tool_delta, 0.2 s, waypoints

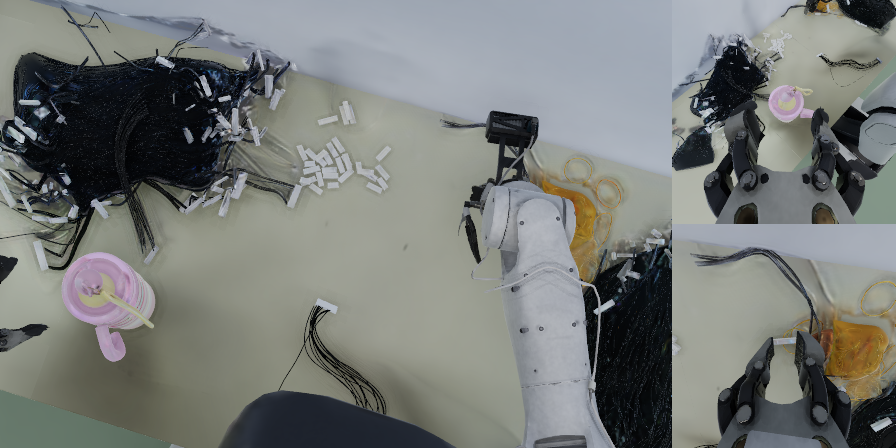R 245 1263 310, 5 92 40, 99 1 -14, 29. L -360 1003 118, 73 56 40, 48 0 -88, 69. Camera 1282, 0 98 20, 100 0 0

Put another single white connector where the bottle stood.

R513472485504506490471 L500500500500500500501
